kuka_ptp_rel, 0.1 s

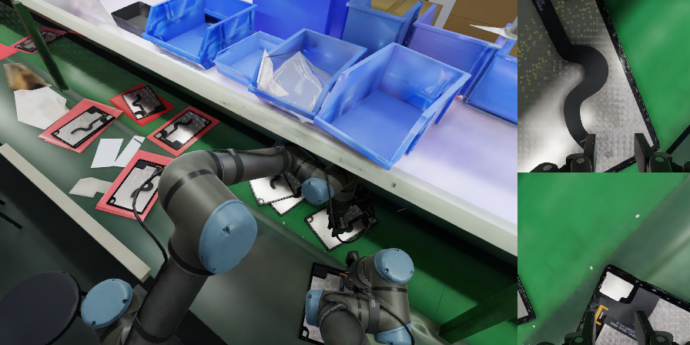R joints -59 -102 -130 -24 94 77, 481 -150 37, 17 16 -97, -70 -67 -24, 37. L joints -104 -128 -82 -68 81 33, 604 -29 30, -15 -14 -98, -70 -68 21, 36. Camera 51 -115 975, 50 37 -78, 59 -80 0

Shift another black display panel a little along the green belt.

R: PTP_REL {A1 -0.25, A2 -0.67, A3 0.96, A4 -0.40, A5 0.24, A6 -0.97}
R: GRIP(36.1)
L: PTP_REL {A1 0.29, A2 -0.14, A3 0.19, A4 0.00, A5 -0.11, A6 -0.49}
